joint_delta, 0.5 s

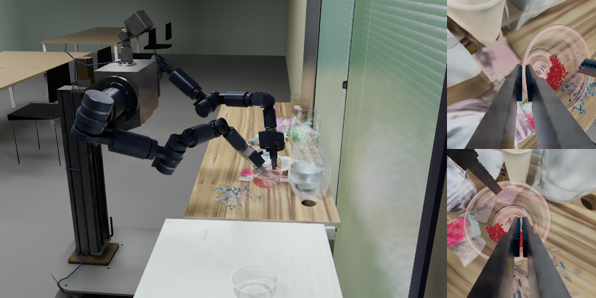R joints 154 -117 6 42 31 -54 -131, 553 76 82, 57 33 -76, 51 -86 1, 3. L joints -142 -101 119 -45 -35 77 2, 600 164 65, 13 -43 -89, -50 -81 32, 5. Camera 573 -1774 854, -10 93 -34, 99 11 0

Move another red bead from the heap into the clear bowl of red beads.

R484440462360507595498498 L500500500500500500500495
